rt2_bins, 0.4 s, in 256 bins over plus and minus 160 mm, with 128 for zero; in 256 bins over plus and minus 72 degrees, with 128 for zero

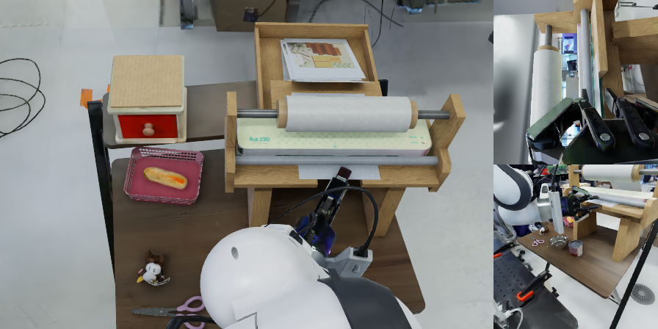R 653 -55 235, 86 -50 2, 2 0 -100, 32. Camera 136 190 1093, 54 -7 -84, -4 -100 6

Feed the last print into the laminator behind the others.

0 109 128 126 127 129 128 161
